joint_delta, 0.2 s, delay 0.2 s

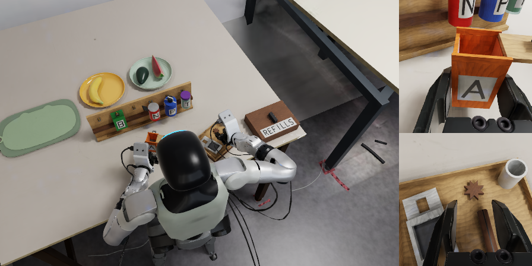R joints 18 -68 6 -24 70 24 -10, 267 -239 37, 77 14 -63, 17 -99 -1, 35. L joints -1 35 -35 -23 -30 12 11, 301 30 65, 83 -52 -18, -53 -85 0, 42. Camera -331 101 1104, 49 -21 -84, -38 -93 1

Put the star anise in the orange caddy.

R378559586595452516517501 L500500500500500500500458
